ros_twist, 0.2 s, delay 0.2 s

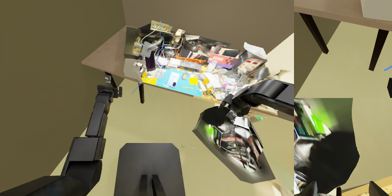R 426 -418 103, 0 1 -100, 70 71 0, 55. L 601 260 78, 83 7 -55, 0 -99 -13, 99. Base. Camera 219 26 597, 50 0 -86, 0 -100 0

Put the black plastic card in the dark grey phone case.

right_twist: {linear: {x: 0.000, y: 0.000, z: 0.000}, angular: {x: 0.00, y: 0.00, z: 0.00}}
right_gripper: {position: 0.055}
left_twist: {linear: {x: 0.000, y: 0.000, z: 0.000}, angular: {x: 0.00, y: 0.00, z: 0.00}}
left_gripper: {position: 0.099}
cmd_vel: {linear: {x: 0.046, y: -0.018}, angular: {z: 0.07}}
